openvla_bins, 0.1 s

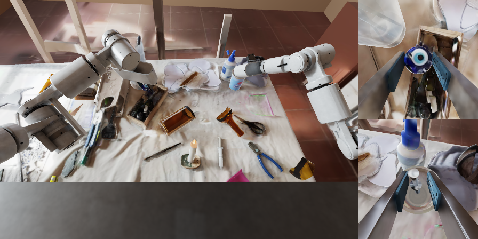R 285 -232 797, -18 -21 96, 97 -23 13, 27. L -155 -154 789, 11 22 97, 96 23 -16, 41. Base. Head 0 58. Camera 664, -1 -53 -85

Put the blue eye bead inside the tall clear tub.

129 125 123 128 128 128 72 128 125 122 128 128 128 91 128 128 128 128 128
